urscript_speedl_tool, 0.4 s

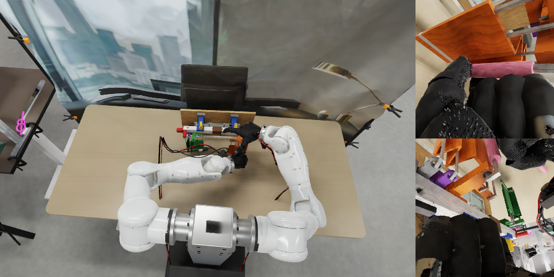R 156 1029 582, -48 83 -28, 43 -6 -90, 92, tips -72 -87 202, -64 -212 199, -21 -125 110, -6 -125 109, 8 -117 98. L 180 1158 575, -7 70 71, 100 1 9, 11, tips -6 134 201, 0 150 192, -19 123 108, -9 124 94, 8 116 92. Camera 1262, 2 86 50, 100 -2 0

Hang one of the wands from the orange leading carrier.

speedl(in_tool([0.000, 0.000, 0.000, 0.00, 0.00, 0.00]), a=5) # right
rq_move(5) # right
set_thumb([0.000, 0.000, 0.000]) # right
set_index([0.000, 0.000, 0.000]) # right
set_middle([0.000, 0.000, 0.000]) # right
set_ring([0.000, 0.000, 0.000]) # right
set_little([0.000, 0.000, 0.000]) # right
speedl(in_tool([-0.009, 0.000, 0.009, 0.00, 0.00, 0.00]), a=5) # left
rq_move(255) # left
set_thumb([0.000, 0.000, 0.000]) # left
set_index([0.000, 0.000, 0.000]) # left
set_middle([0.000, 0.000, 0.000]) # left
set_ring([0.000, 0.000, 0.000]) # left
set_little([0.000, 0.000, 0.000]) # left
